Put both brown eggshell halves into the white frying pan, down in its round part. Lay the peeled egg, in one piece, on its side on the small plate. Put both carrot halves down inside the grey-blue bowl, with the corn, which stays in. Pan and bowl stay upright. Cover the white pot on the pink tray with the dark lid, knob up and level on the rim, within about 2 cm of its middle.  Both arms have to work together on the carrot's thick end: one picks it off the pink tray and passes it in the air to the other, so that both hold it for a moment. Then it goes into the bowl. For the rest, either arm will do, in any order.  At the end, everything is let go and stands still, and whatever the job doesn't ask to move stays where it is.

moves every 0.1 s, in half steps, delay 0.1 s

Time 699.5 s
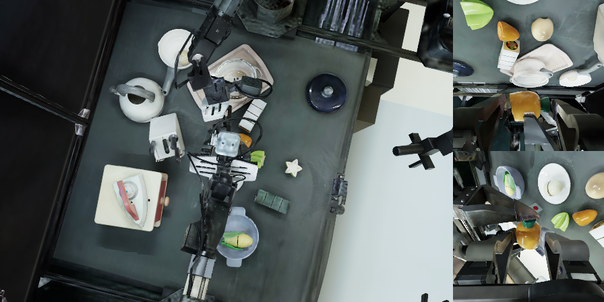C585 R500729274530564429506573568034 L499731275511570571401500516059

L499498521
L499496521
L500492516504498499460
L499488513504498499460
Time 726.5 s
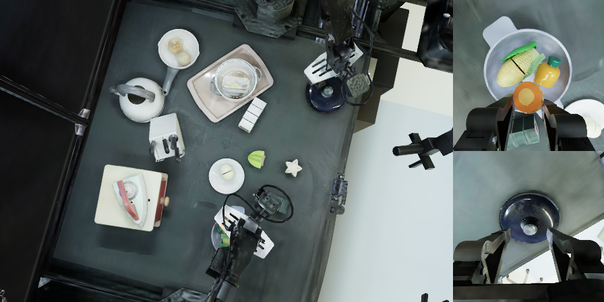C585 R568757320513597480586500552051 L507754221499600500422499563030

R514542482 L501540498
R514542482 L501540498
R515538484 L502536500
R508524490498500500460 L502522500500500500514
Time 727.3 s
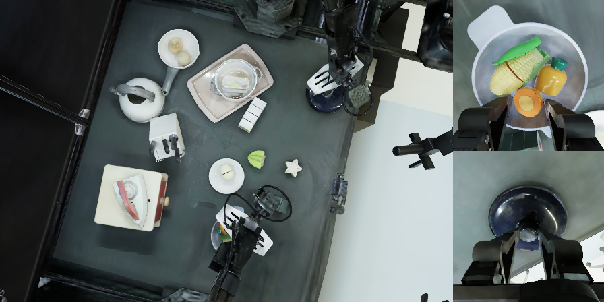C585 R571766315513597479586500552025 L508762221499600500423499564041

R496500501500500502476
hold
R497502503
hold
hold
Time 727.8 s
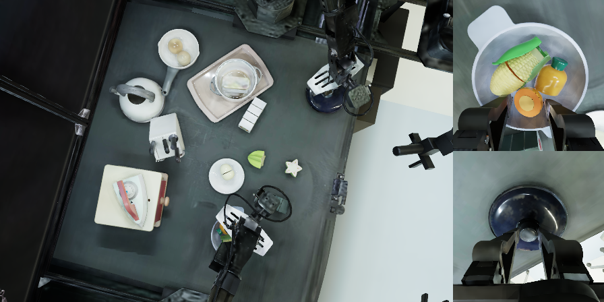C585 R571766315512597479586500552025 L508763220499600500423499564041

L500476500
L500454500
R499472502 L496420507
R499442502 L492398516
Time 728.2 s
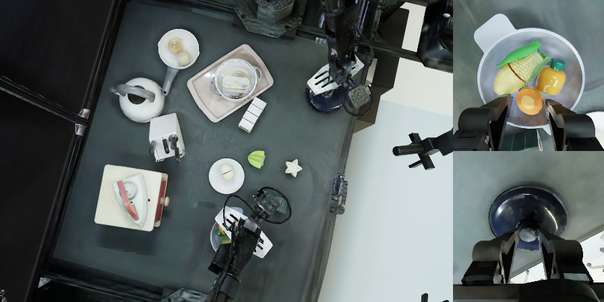C585 R571766315512597479586500552025 L507760219498600498423500564041

R498404499 L472396529505500497500
R495382497497502497490 L454402538
R471398501497506497490 L452426538505498497500
R449422502498512499490 L460444532
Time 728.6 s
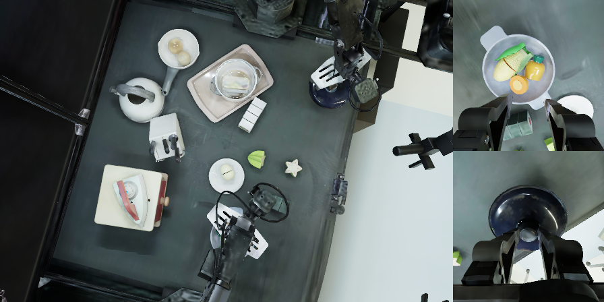C585 R571753316511597480586501551025 L503745221498600498424500565041

R438440501498514499490 L472458527
R430460500498516499490 L484470520
R423476504500518498490 L494480516
R417488508500520500490 L499486513
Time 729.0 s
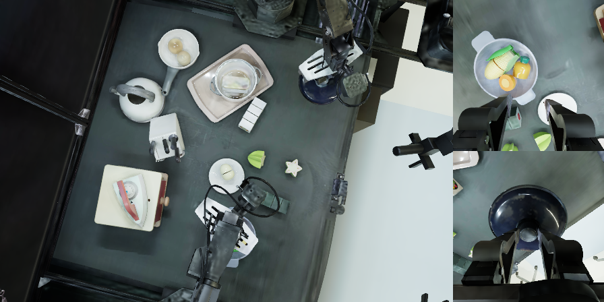C585 R560742316510597478590500544025 L497739225499600498423500564041

R415496512502520500490 L501486512
R415498514502518500490 L501486512
R415500514502520500490 L501486512
R415498514500520500490 L501486512
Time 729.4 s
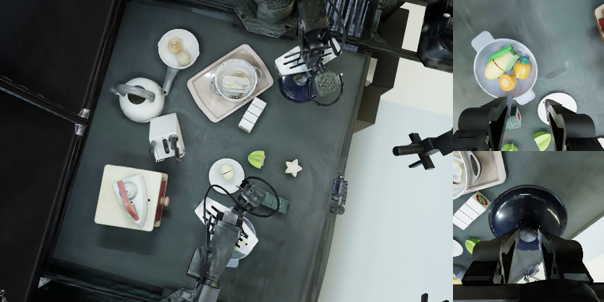C585 R546740317508597477594500534025 L497739225499600498423500564041

R415498514502520500490 L501486512
R417500516502520500490 L500490508
R417500516502520500490 L499494504
R417500516502520500490 L501498504
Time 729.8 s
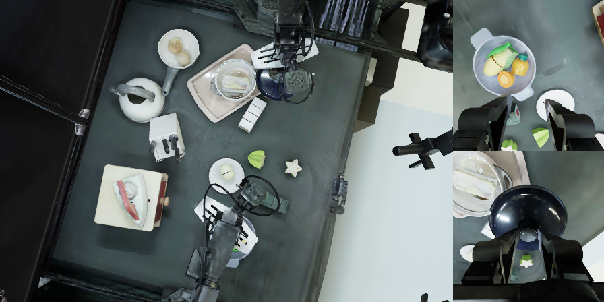C585 R531739318505597476597501522025 L497737226499600500423500564041

R417500516501520498490 L501498504
R421502515501520498490
R429504511501518498490
R438506507501514498490
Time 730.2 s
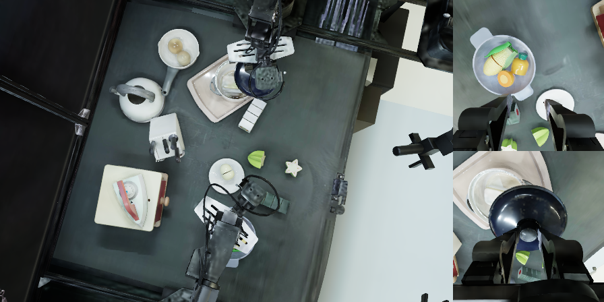C585 R517739321503597476599500511025 L497737226499600500423500564041

R450504504500512498490
R466502502500508500490
R477510499500506500490
R485516497
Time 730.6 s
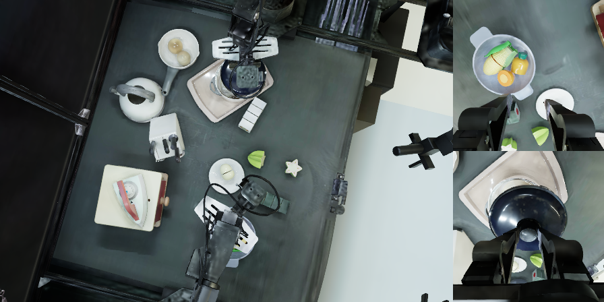C585 R509740322501597476600500505025 L497737226500600500423499564041

R485518499
R488520503500504498490
R491522504
R494524508
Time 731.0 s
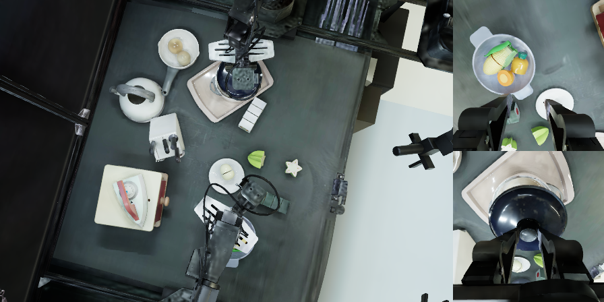C585 R507741321500597475600500504025 L497737226500600500423499564041

R494524508
R496522509
R498516507
R499512506
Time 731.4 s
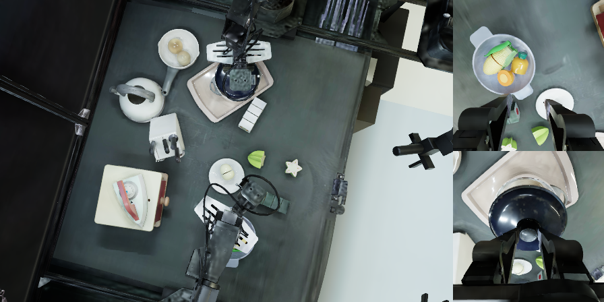C585 R506744321500597475600500503025 L497737226500600500423500564041

R501508506
R502508508
R502508508
R502508508
R502508508
R502508508
R502508508
R502508508
R501506506
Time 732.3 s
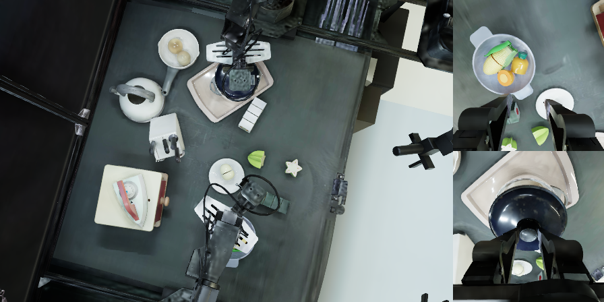C585 R506744321501597475600500503025 L497737226500600500423500564041

R501504504
R500504502
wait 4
R498512500
R496524501
